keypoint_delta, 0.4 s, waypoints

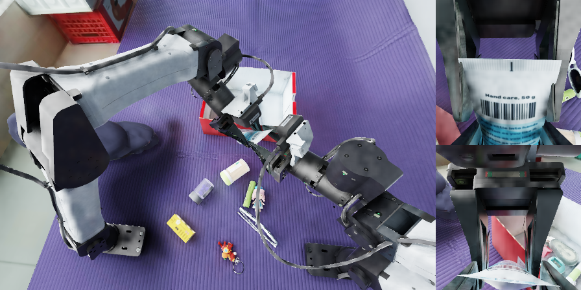R 79 374 180, -69 23 68, 68 -9 72, 48. L 65 396 195, 64 54 -54, -68 8 -73, 41. Camera 560, -4 92 40, 100 4 0

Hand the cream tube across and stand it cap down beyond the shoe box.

R501499501527490530467498467 L500500501480502477521497520
